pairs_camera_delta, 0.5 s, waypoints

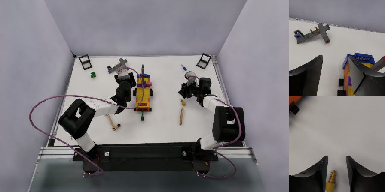R 246 -37 1043, -51 -34 79, 81 -49 31, 36. L -103 -123 977, -6 -84 54, 98 -14 -11, 51. Camera 961, -1 -51 -86

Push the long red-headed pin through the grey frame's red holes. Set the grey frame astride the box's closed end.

R: position x=+73 y=-9 z=+9 rotation rx=+4.6 ry=+12.3 rz=+19.4 grip=+1 | L: position x=-35 y=-38 z=+77 rotation rx=-16.5 ry=+5.7 rz=-6.3 grip=+1
